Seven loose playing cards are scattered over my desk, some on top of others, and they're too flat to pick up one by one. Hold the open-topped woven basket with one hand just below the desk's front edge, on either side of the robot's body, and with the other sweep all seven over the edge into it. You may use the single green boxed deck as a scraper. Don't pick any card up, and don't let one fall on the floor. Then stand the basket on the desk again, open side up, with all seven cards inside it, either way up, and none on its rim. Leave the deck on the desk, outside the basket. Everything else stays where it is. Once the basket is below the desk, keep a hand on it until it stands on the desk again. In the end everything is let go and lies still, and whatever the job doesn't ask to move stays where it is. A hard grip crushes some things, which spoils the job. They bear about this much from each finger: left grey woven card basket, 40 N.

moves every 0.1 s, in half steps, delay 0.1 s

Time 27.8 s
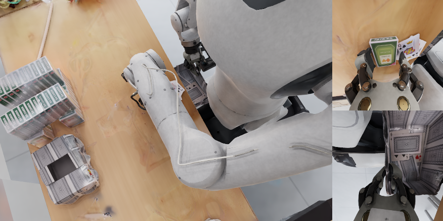C569 R532734377524587456412500452007e541617449 L491710340507600507576490564068e519622268

L555500547501492498500
L552500547500490500500
L552500547500490500500
L546500542501492498500
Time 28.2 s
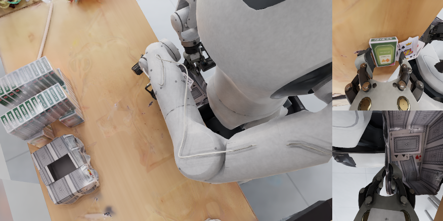C569 R532734377524587456412500452007e541617449 L501710349506600507570491571068e520626272

L540502536501494498500
L529502526501494498500
L523500521e499498511
L511500510502498501491e495492504
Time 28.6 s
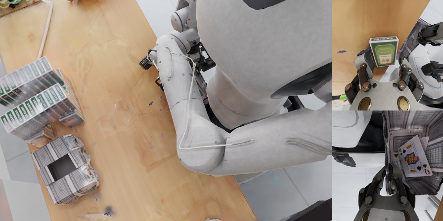C569 R532734377524587456412500452007e541617449 L507710355507599508567490573068e521627275

L500500500499500502491
L498500495500500500482
L498500495500500500482
L490488477500500500482
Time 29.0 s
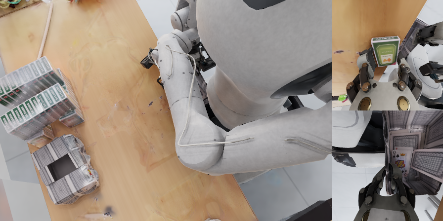C569 R532734377524587456412500452007e541617449 L507710355506599508567490573059e520626275

L480478460500500500491
L480478442500490500491
L490482434500480500491
L496490451500484500490
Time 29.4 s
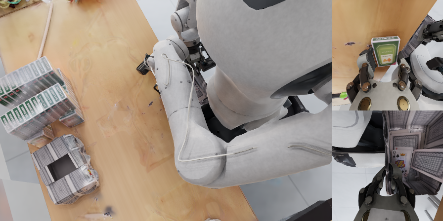C569 R532734377524587456412500452007e541617449 L504707346506600508564490576059e520624267

L500492453500480500490
L504494441499472502490e515492440
L503498452499480502490e512490452
L505496451500480500490
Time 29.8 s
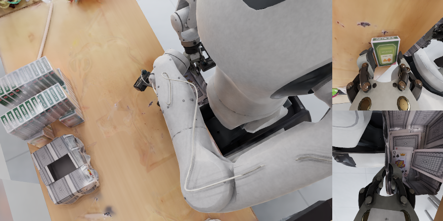C569 R532734377524587456412500452007e541617449 L504706335504600508551491586059e523623256

L507496438500472500490
L504498450500478500490
L507498461500482500490
L507496461500480500490
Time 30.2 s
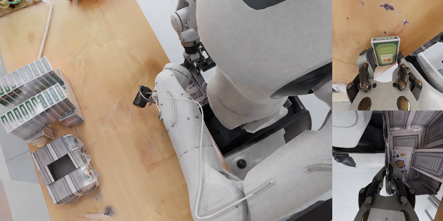C569 R532734377524587456412500452007e541617449 L504705324503600507537492593059e528623247

L506498458500482500490
L504498471500486500490
L503498477500488500490
L503496481500490500490
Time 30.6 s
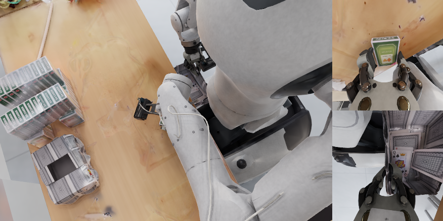C569 R532734377524587456412500452007e541617449 L505705316501600507526493596059e532623240

L504498484500492500490
L504498488502492501490e522512489
L504498488503492499490e522512489
L504498488501494498490
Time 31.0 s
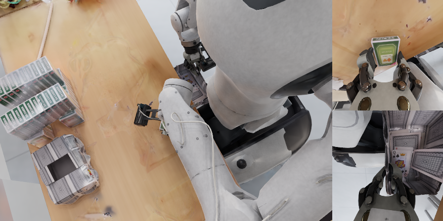C569 R532734377524587456412500452007e541617449 L505705313501600507520493598059e535624238

L502498488500494500490
L503498490
L502498496
L502498501
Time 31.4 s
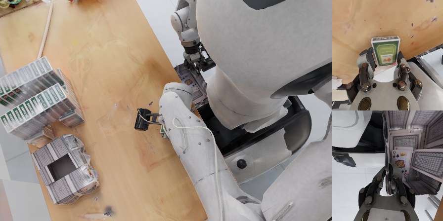C569 R532734377524587456412500452007e541617449 L506705310501600507517493598059e537624236

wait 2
R504500522 L502508501
R509500543 L504518502
R514504564 L504522500
R515504566 L505522498
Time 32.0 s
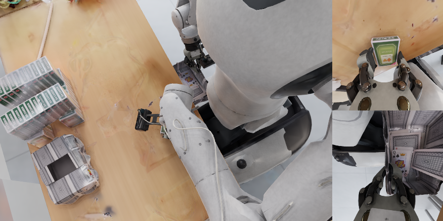C569 R532733382523586455412499453007e540614451 L506707311500600507517493598059e538625236

R517502567 L503514499500498500514
R517500567 L503508499500498500513e512514504
R516490565 L503500499500500500520e510512503
R513478561 L503496499501500498512
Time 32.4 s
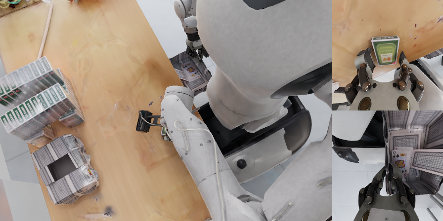C569 R535733394523586455412499453007e538607453 L506709310500600507516493598072e539627236

R510444541 L500476500500500500507
R506414519 L500456500
R501400503488500510494 L496434491
R498400499478500520494 L496422478
